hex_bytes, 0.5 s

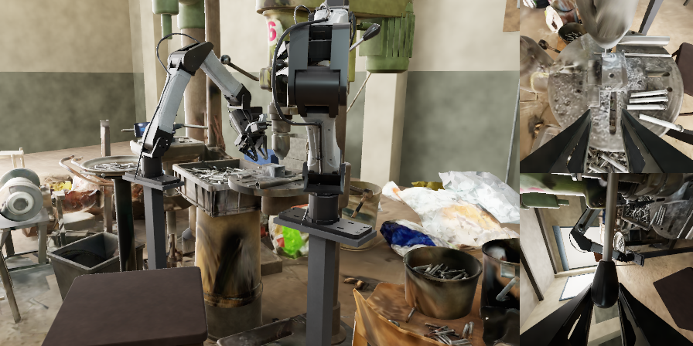R 49 -25 1080, -67 28 69, 20 96 -20, 34. L 3 268 1413, 46 71 -54, -77 2 -64, 41. Camera 486, 0 22 97, 100 0 0

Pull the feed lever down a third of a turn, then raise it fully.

9344FD6CE8D0835CAFB2C83A80B8FB7F87FE812C9B
